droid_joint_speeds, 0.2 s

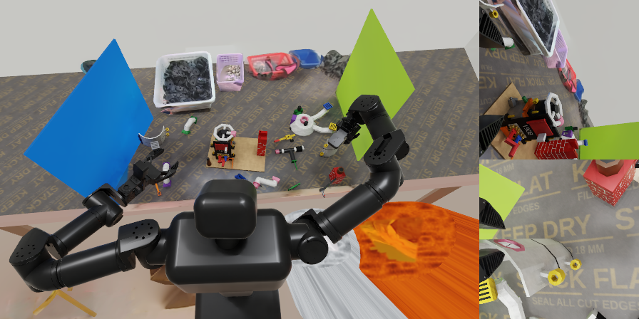R joints 46 -127 -23 -66 3 -39 50, 510 -524 140, 17 -19 -97, 72 69 0, 23. L joints -75 108 -102 -137 54 -12 0, 409 250 204, 78 -58 -23, -62 -75 -24, 77. Camera -167 -34 1178, 49 0 -87, -3 -100 -1

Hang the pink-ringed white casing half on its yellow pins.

[0.01, -0.01, -0.01, 0.04, -0.01, -0.03, 0.01, 1.00, 0.00, 0.00, 0.00, 0.00, 0.00, 0.00, 0.00, 0.18]
